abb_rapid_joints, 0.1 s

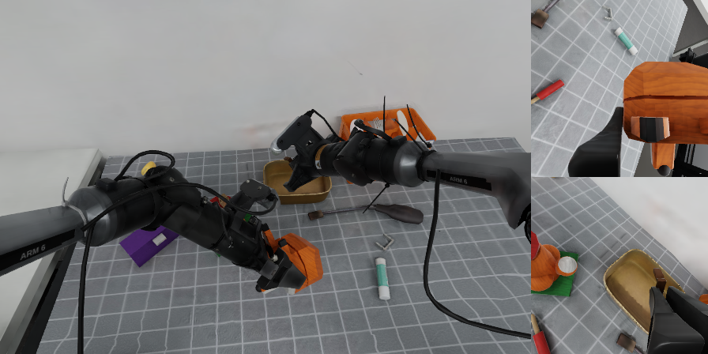R joints 36 116 -78 -22 11 2, 457 -11 144, 61 36 -71, 69 -68 24, 7. L joints -24 91 -49 -57 53 58, 214 29 172, -11 -69 -71, -74 -42 53, 82. Camera 11 42 616, 66 2 -75, -1 -100 -3
T_ROB_R: MoveAbsJ [36.5,115.9,-78.1,-22.0,11.2,1.9], vmax, fine, tool0;
T_ROB_R: g_MoveTo 7.2;
T_ROB_L: MoveAbsJ [-23.8,91.0,-49.2,-57.4,52.6,58.3], vmax, fine, tool0;
T_ROB_L: g_MoveTo 82.0;

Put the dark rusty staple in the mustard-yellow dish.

T_ROB_R: MoveAbsJ [35.6,120.4,-85.4,-11.6,17.5,-5.0], vmax, fine, tool0;
T_ROB_R: g_MoveTo 0.0;
T_ROB_L: MoveAbsJ [-25.9,92.1,-49.8,-53.7,48.6,66.9], vmax, fine, tool0;
T_ROB_L: g_MoveTo 41.2;
